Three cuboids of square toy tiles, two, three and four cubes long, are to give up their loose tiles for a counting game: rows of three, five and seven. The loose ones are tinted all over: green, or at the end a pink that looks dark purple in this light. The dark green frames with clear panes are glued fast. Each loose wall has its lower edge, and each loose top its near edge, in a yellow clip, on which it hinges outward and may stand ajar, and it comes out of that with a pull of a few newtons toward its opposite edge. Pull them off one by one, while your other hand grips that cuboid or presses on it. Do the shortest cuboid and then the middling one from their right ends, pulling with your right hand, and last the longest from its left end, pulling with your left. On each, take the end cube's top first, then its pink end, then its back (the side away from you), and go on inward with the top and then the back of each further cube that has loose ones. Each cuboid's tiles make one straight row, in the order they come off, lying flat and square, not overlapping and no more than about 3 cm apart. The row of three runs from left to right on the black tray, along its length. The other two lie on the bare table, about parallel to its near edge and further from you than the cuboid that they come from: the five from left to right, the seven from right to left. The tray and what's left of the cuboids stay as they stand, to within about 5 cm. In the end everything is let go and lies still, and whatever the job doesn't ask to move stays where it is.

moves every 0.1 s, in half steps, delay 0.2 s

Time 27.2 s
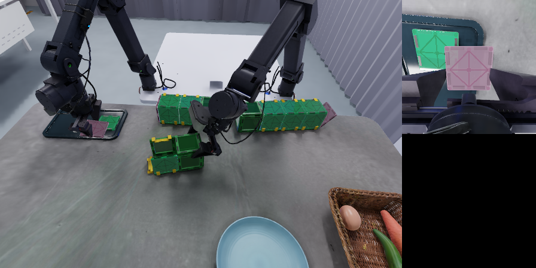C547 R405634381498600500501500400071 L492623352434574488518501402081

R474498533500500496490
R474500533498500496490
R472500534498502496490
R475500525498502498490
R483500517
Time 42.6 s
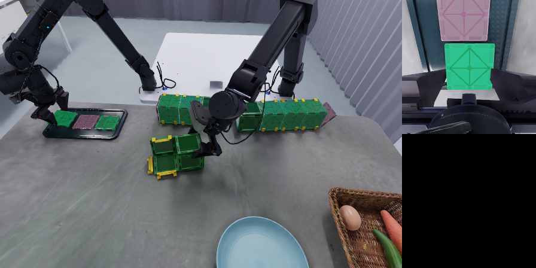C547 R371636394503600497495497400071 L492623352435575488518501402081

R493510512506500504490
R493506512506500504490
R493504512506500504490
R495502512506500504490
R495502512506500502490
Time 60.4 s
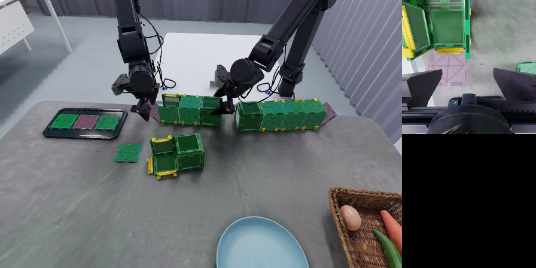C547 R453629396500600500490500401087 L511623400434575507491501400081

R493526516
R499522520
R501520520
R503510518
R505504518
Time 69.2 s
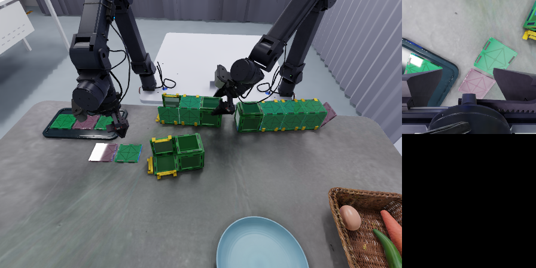C547 R433626373501600500546499411087 L511623399434575507491501400081

R546472542500456500500
R546472540500456500500
R546472540500456500500
R546472542500456500500
R546472542500456500500
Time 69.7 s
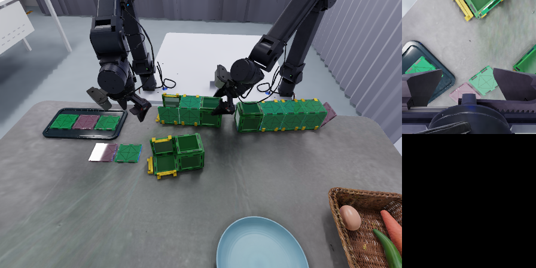C547 R445619383501600500576500435087 L511623399434575507491501400081

R544478542500456500500
R544484542500456500500
R546492542500458500500
R546496540500458500500
R542504536500460500500
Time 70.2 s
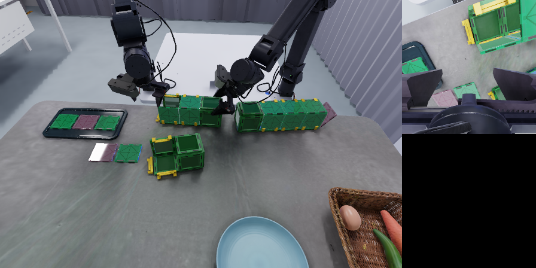C547 R455614392500600501594500466087 L511623399434575507491501400081

R538510530500462498500
R525536515498476498500
R514560501498490498500
R506554468
R503536436
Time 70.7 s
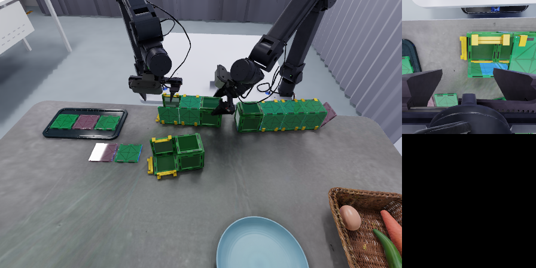C547 R463619399499600503600501491087 L511623399434575507491501400081

R503516442494500496500
R507522448494498496500
R509534447
R507532452
R514530465496500496500
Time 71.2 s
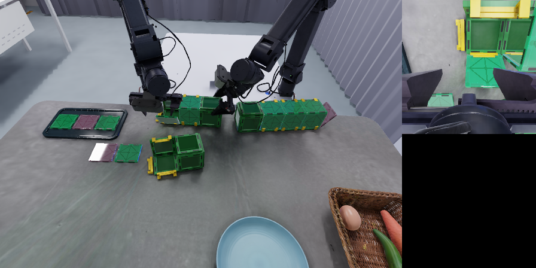C547 R463628389499600503600501492087 L511623399434575507491501400081

R521530475
R521530481
R517518487
R520510491
R524506495
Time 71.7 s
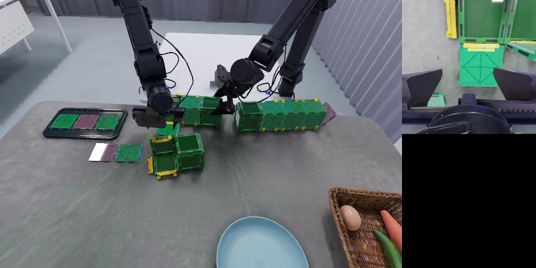C547 R465636383499600502600501493087 L511623399434575507491501400081

R526502497
R522500495
R516504495
R512510497
R510512497
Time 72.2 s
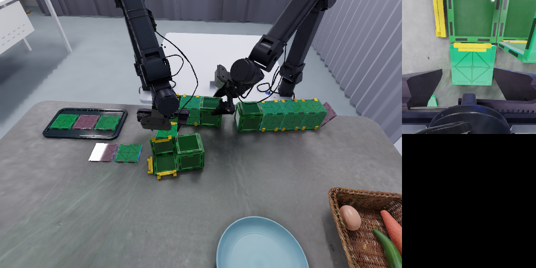C547 R469638383499600502600501493087 L511623399434575507491501400081

R508508500
R506504500
R506500500
R506500500
R506500500
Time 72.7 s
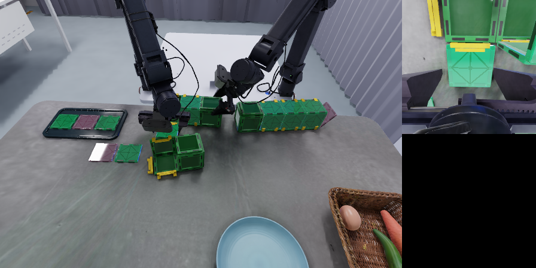C547 R469640382499600502600501493087 L511623399434575507491501400081

R506500500
R504500500
R504500502
hold
hold
hold
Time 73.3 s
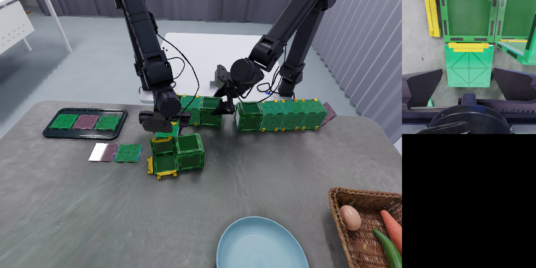C547 R470640382500600501600500492087 L511623399434575507491501400081

hold
R500498500500500500463
R500498500500500500463
R500498500500500500477
R502500500500500498480
R502500500500500498480
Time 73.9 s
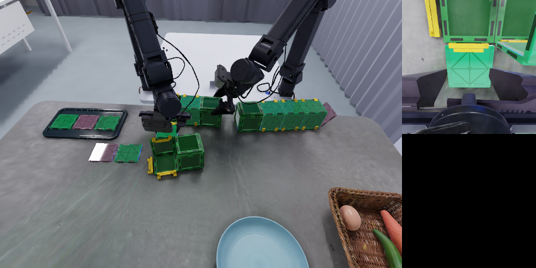C547 R470640382500600501600500492071 L511623399434575507491501400081

R500498500500500500480
R500496496490500501490
R500492492482500501490
R499490480482500501490
R498492468486500501490
R498492460490500501490
R497492452492500500490
